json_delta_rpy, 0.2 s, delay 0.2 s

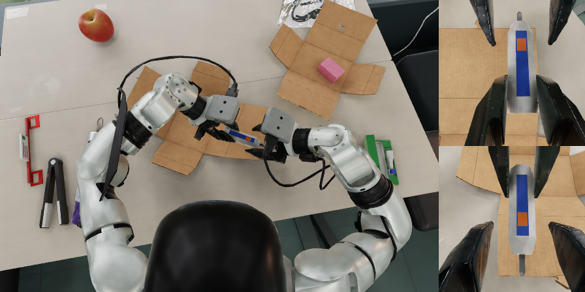R 266 -72 130, 24 73 -64, 94 -33 -1, 49. L 282 -27 124, -25 -70 -67, -94 34 -1, 24. Camera 76 3 671, 31 0 -95, 0 -100 0

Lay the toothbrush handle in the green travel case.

{"right": {"position": {"x": 0.7, "y": 2.3, "z": -1.8}, "grip": 0.61}, "left": {"grip": 0.11}}
